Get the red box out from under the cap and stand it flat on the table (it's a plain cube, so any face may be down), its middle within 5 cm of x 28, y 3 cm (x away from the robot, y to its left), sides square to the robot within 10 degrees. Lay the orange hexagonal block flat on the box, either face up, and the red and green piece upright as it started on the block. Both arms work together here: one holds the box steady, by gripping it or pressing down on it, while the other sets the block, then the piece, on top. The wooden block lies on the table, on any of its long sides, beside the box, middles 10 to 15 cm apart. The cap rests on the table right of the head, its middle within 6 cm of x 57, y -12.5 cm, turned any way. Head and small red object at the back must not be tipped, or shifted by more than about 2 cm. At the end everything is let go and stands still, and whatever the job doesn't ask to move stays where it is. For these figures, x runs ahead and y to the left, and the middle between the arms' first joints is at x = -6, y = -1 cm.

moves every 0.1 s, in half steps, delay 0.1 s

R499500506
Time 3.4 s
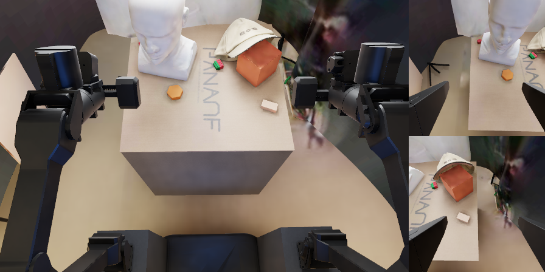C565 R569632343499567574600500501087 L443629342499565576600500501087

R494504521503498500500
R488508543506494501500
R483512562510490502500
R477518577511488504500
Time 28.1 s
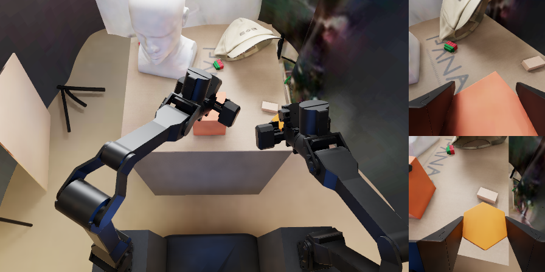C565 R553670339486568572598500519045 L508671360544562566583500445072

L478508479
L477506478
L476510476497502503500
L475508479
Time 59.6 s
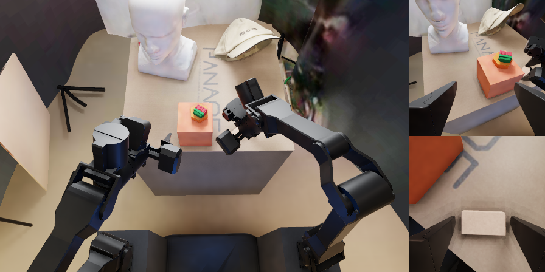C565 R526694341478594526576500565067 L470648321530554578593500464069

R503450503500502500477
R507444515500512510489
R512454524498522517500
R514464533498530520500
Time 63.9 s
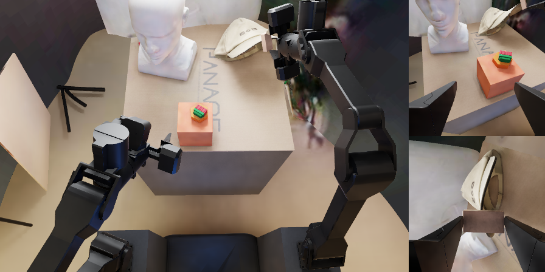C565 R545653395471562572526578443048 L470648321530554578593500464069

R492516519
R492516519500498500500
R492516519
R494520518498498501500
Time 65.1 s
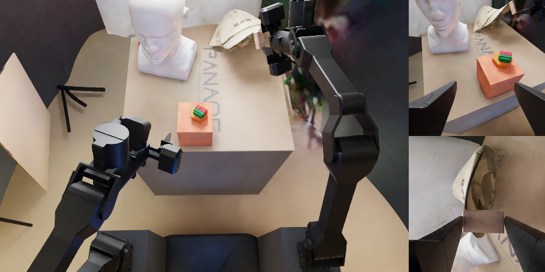C565 R542660403468563571528578444048 L470648321530554578593500464069

hold
hold
R500500500500500500460
R500500500500500500460
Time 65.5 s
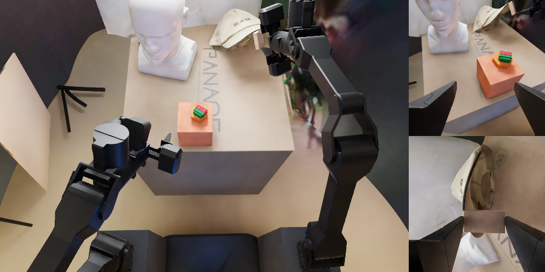C565 R542660403468562571528578444046 L470648321530554578593500464069

R500500500500500500460
R502488499
R502476499
R499466498
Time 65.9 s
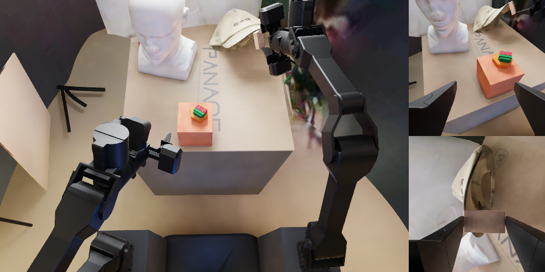C565 R542658403468563571528578444046 L470648321530554578593500464069

R499466498
R499478498
R500492500
hold
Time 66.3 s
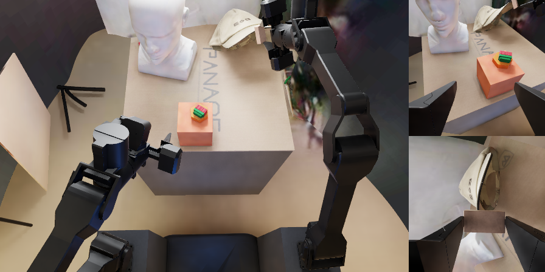C565 R542653403468562571528578444046 L470648321530554578593500464069

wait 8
R498502494
R497504487500504500490
R494506479498506501490
R493506475498508501490
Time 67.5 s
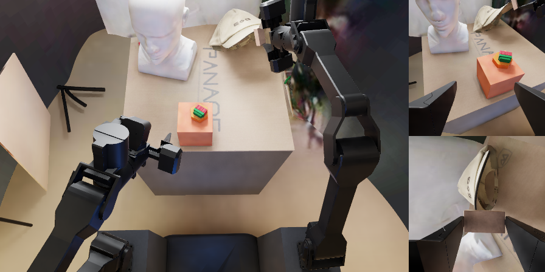C565 R541654401469563572528578444046 L470648321530554578593500464069

R491506473500508500490
R493506475500506500490
R494510479501506502490
R497512484
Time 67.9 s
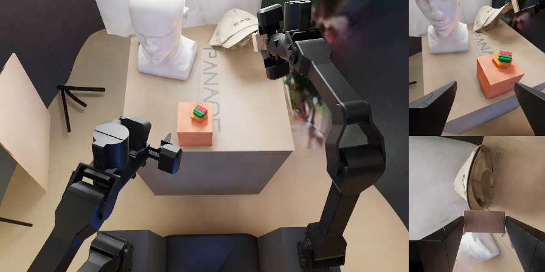C565 R540655396472562573525578443046 L470648321530554578593500464069

R498520491
R499522496
R499520498
R500518500
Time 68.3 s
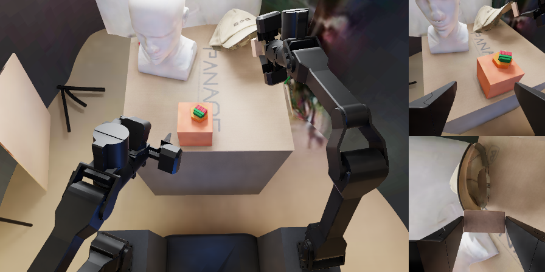C565 R539659395473562574524579443046 L470648321530554578593500464069

R500512500497502500508
R500504500
hold
hold
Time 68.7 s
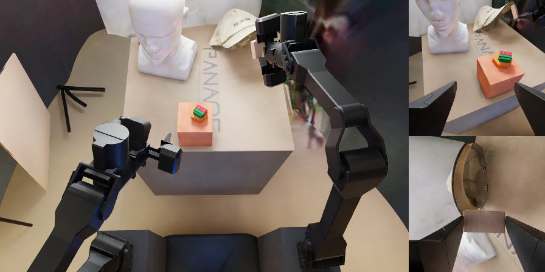C565 R539660395473563573524578442047 L470648321530554578593500464069

hold
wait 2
R502494490
R508486481
R511476473
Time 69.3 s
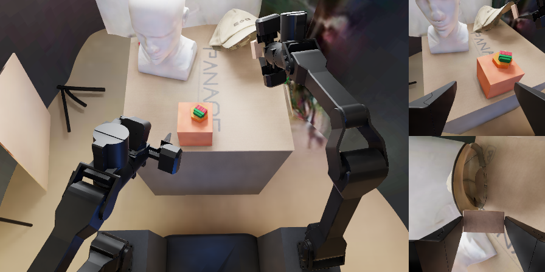C565 R540659393474563573524578442047 L470648321530554578593500464069

R511468468
R511450466500500500534
R511434463500498500534
R512420452500500500522
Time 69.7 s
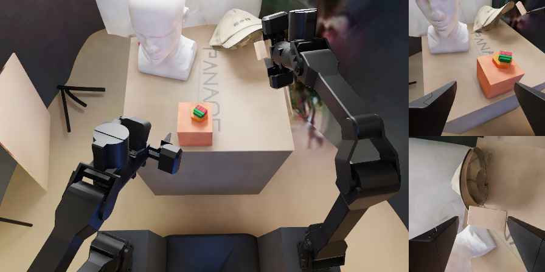C565 R542649387473563573523578442080 L470648321530554578593500464069

R514416440
R513416433
R514416432
R514426437
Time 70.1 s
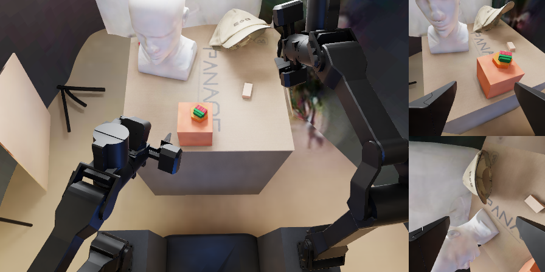C565 R545632375473562573523578442081 L470648321530554578593500464069

R510434446
R507462471
R502488490
hold
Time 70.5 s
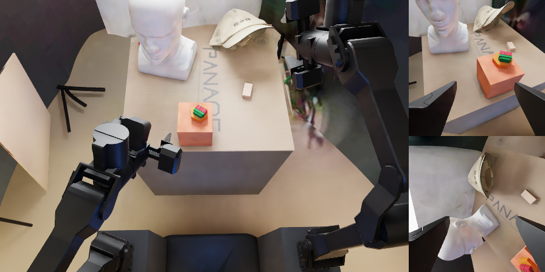C565 R546623368474562574523578442081 L470648321530554578593500464069

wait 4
R499506511
R495518542503500497500
R490540583503500495500
R485562612502502493500
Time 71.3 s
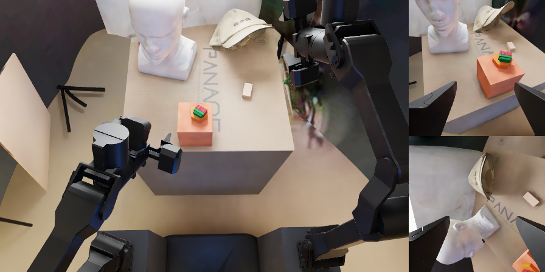C565 R545627376474562574524579443081 L470648321530554578593500464069

R482582625502504493500
R480592622505504493500
R481592608505504493500
R485580584503502495500
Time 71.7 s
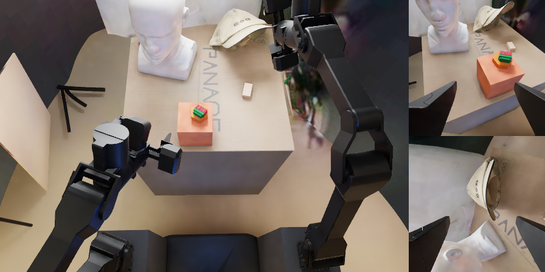C565 R542646399479562576527578444081 L470648321530554578593500464069

R492552550
R496522521
R498500504
hold
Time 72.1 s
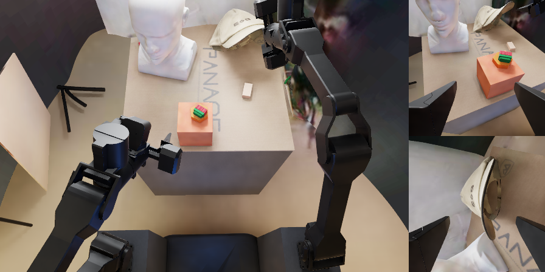C565 R541653406480562576528578444081 L470648321530554578593500464069

hold
hold
R499502506500500500464
R498506510500500500464
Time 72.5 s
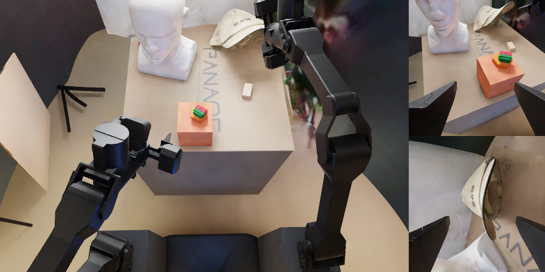C565 R541653406480561576528578444066 L470648321530554578593500464069

R496512514500500500479
R494514518
R495514519500498500506
R494514518
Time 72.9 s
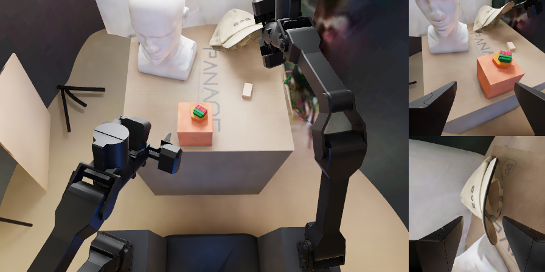C565 R540656409480562576528578444042 L470648321530554578593500464069

R496510511
R496510511500498500500
R497510513
R497508513
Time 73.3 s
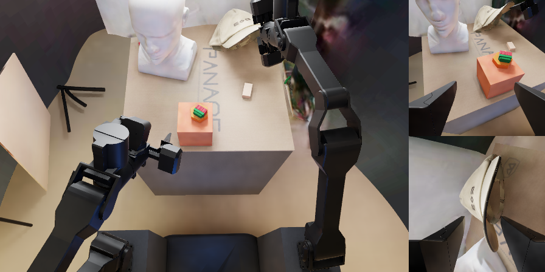C565 R539658412479562576529578445044 L470648321530554578593500464069

R496510511500498500500
R499508511
R498506507
R500502503500500500460
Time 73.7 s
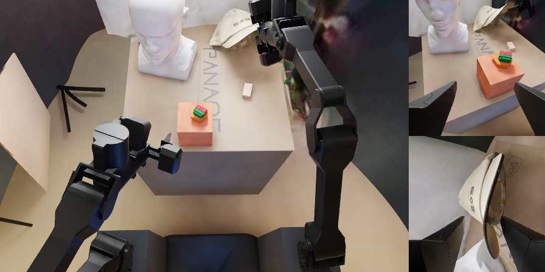C565 R538660414478562576530578445044 L470648321530554578593500464069

R499500498500500500460
R500500500500500500471
R500502500500500500493
hold
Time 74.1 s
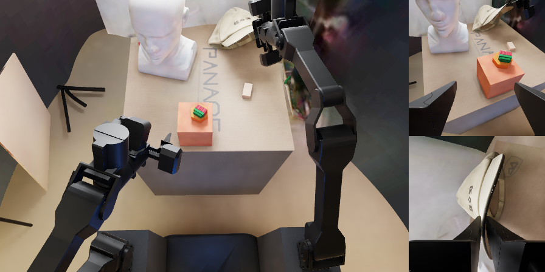C565 R538660413478562576530578445005 L470648321530554578593500464069

hold
hold
R500488500
R502476499
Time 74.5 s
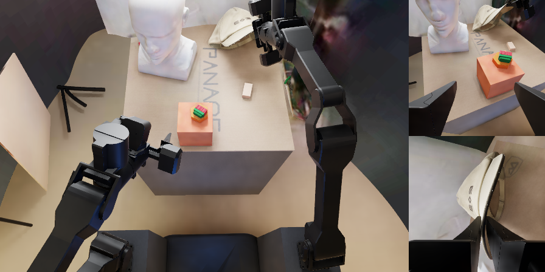C565 R538660413478562576530578445005 L470648321530554578593500464069

R502464499
R502464499
R500478500
R498492501
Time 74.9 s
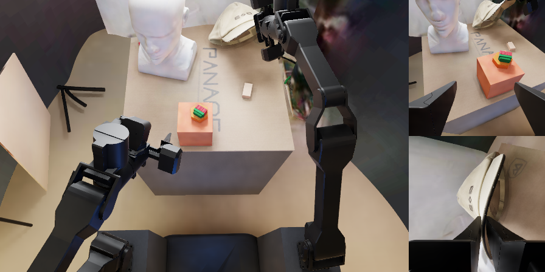C565 R538653413478562576530578445005 L470648321530554578593500464069

hold
hold
hold
hold
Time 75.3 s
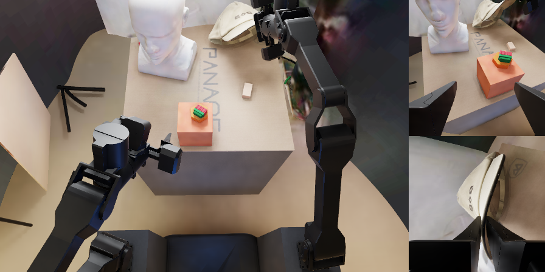C565 R538654413478562576530578445005 L470648321530554578593500464069

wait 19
R501502494
R500500487
R502502480500504500496
R501504476
R500504474
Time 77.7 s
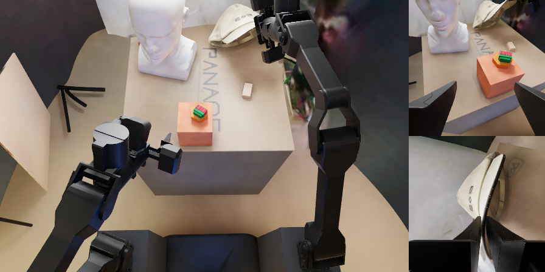C565 R539654410479562576529578445005 L470648321530554578593500464069

R500506474500504500496
R501502476
R503502475500504500496
R501502473500504500496
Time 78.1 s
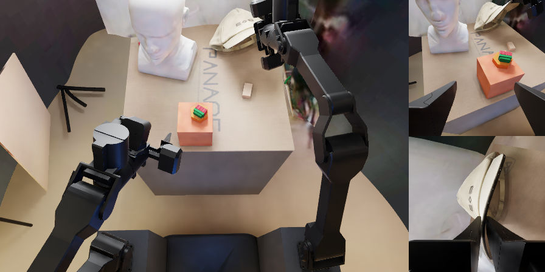C565 R539655405481562576529578444005 L470648321530554578593500464069

R501504473500506500496
R500504474
R501504476501504502496
R502508483
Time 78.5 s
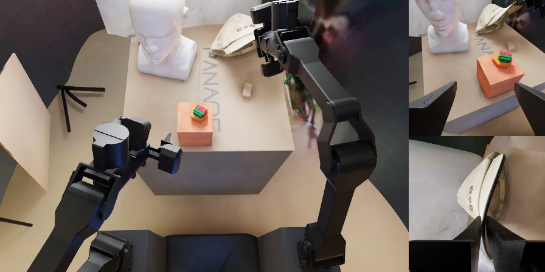C565 R539656399483562577527578444005 L470648321530554578593500464069

R503514487
R499516493
R500520497
R500516500
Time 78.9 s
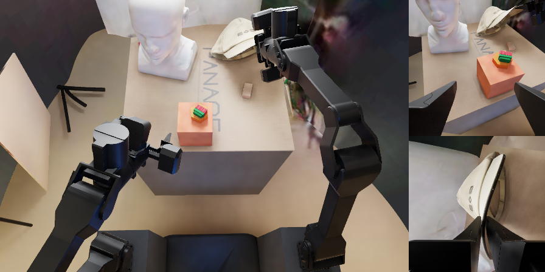C565 R539658398483561577526578444005 L470648321530554578593500464069

R500516500
R500508500500500500538
R500504500498500501538
R501500502500500500531
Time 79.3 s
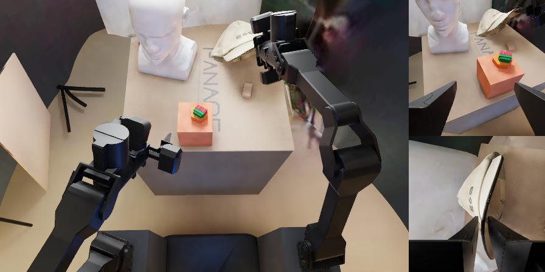C565 R539660398483561578526579444033 L470648321530554578593500464069

R501500502500500500509
hold
hold
hold
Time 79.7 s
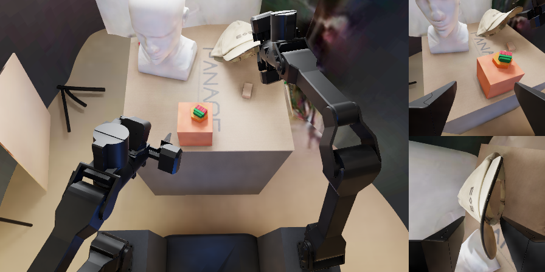C565 R539660398483561577526578444042 L470648321530554578593500464069

hold
R502492490
R504486479
R506474469
R506466467
R514446466500500497517
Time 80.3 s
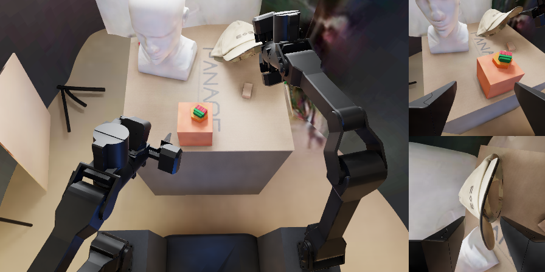C565 R540655393483561577526578444042 L470648321530554578593500464069

R517428463501498494517
R537420460501490482508
R553418457501484473500
R557428459502482470500
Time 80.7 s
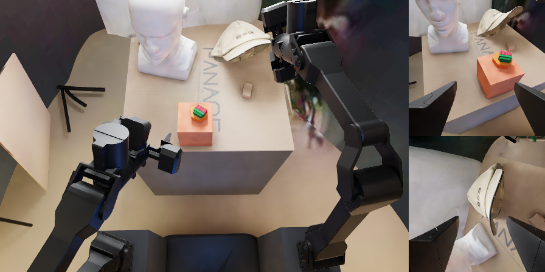C565 R547640386485563576537575446058 L470648321530554578593500464069

R552436463501484473500
R528466477500490484500
R509488492
hold
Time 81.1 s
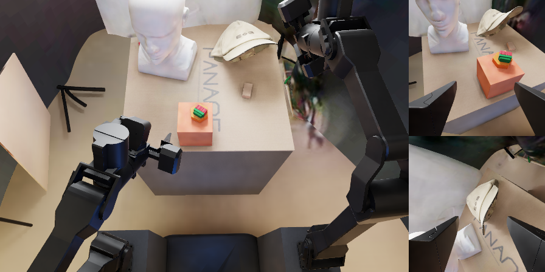C565 R554632381486564576549571449058 L470648321530554578593500464069

hold
hold
hold
R497508503500498497500
R489526509503492487500
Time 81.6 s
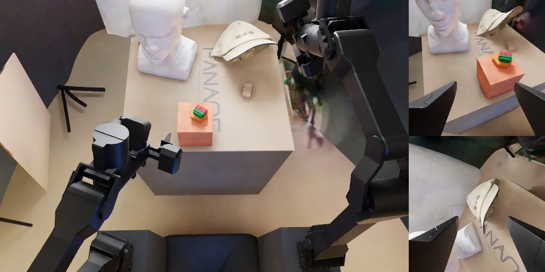C565 R553632381486564576549571449058 L470648321530554578593500464069

R481558515503486475500
R468584521503478462500
R461602519502474452500
R456616512503468446500
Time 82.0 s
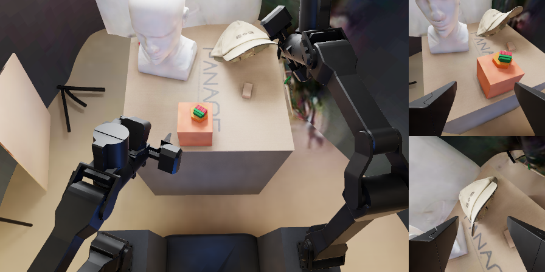C565 R548647384490565575571557460058 L470648321530554578593500464069

R456622502503466443500
R457622494502466442500
R459614484502466445500
R466602476501468448500
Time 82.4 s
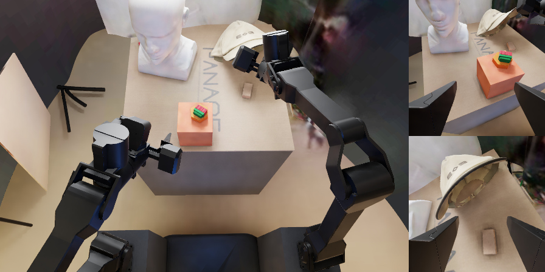C565 R539671382496567574595525483058 L470648321530554578593500464069

R473586473502474455500
R481564477501480466500
R490538485501488479500
R498516494501496492500
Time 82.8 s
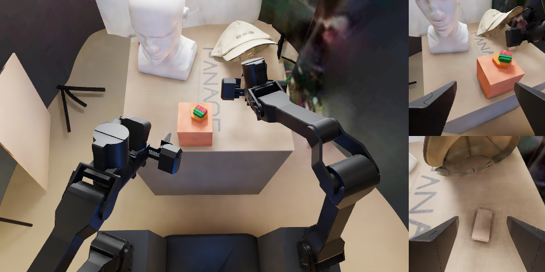C565 R535684378500568574600501499058 L470648321530554578593500464069

R502504499
hold
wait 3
R501504504
R500510510
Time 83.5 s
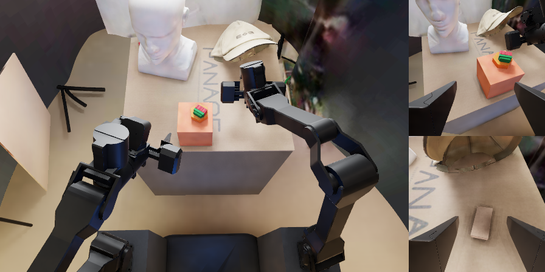C565 R536684378501567574600500499058 L470648321530554578593500464069

R500514516
R500518516
R500520513
R499522508
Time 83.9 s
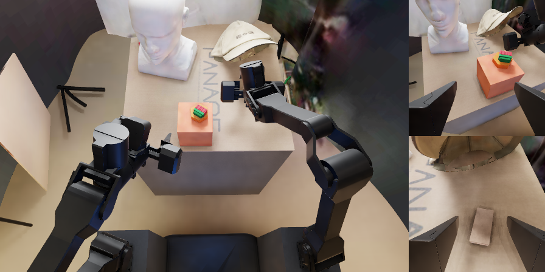C565 R536688380501567574600500498058 L470648321530554578593500464069

R499524506
R500526503
R500524500
R500520500
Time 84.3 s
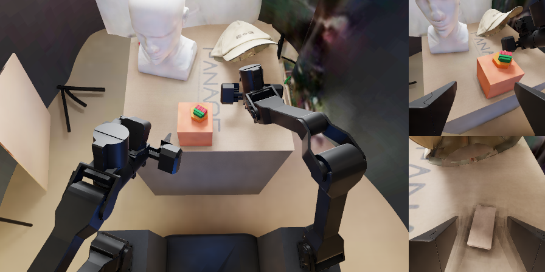C565 R536693381501567574600500498058 L470648321530554578593500464069

R498510501500500500462
R500504500500500500462
R502500499500500500476
hold
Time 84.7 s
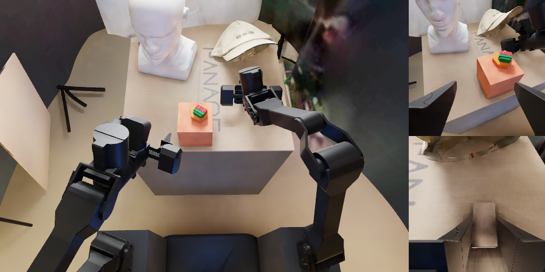C565 R536694381501567574600500498023 L470648321530554578593500464069

hold
hold
hold
R505472496500496500506
R509444492500494500500
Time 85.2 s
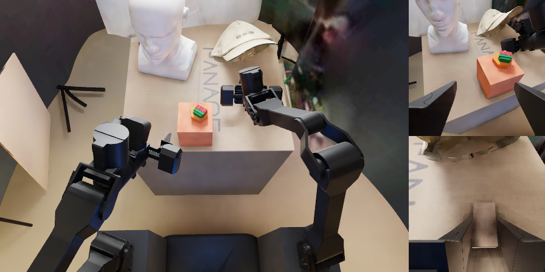C565 R536693381501567574600500499024 L470648321530554578593500464069

R526432484500486497500
R540436476500478497500
R530464483500484500500
R508490494
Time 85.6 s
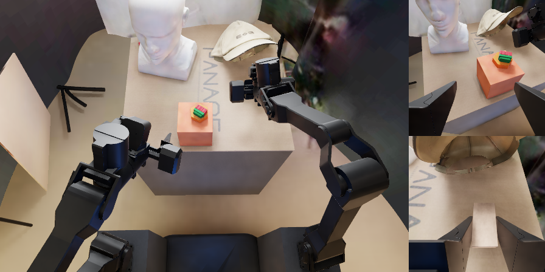C565 R542680378492567574599500511024 L470648321530554578593500464069

hold
hold
hold
hold
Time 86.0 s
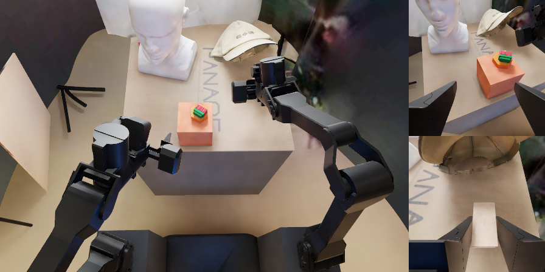C565 R541681377492567574599501511024 L470648321530554578593500464069

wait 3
R491504489499496498500
R469516458500482497500
R444528417500464497500
R428536386499450498500
R432538375500448500500
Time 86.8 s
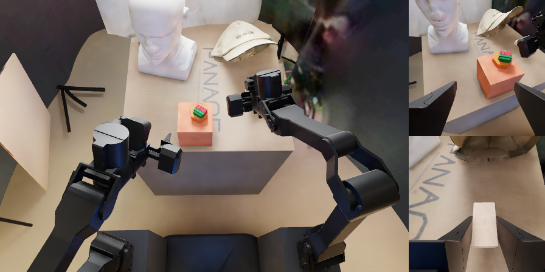C565 R533685363478568570595500530024 L470648321530554578593500464069

R447534386502456499500
R467522421502470499500
R486506467500488500500
R498498494
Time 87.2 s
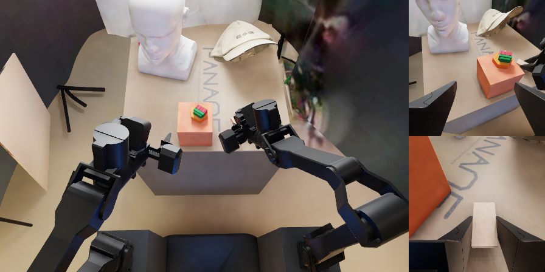C565 R525690347463568563586500551024 L470648321530554578593500464069

hold
hold
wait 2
R498504501
R500510500
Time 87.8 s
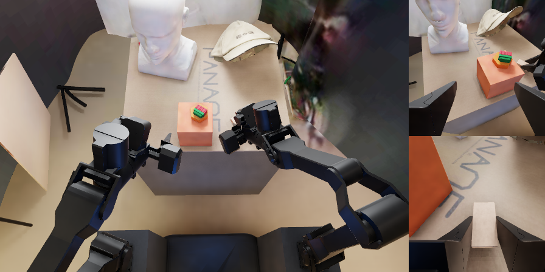C565 R525689347463568564586500550024 L470648321530554578593500464069

R500518500
R499520498
R499518498
R500516500
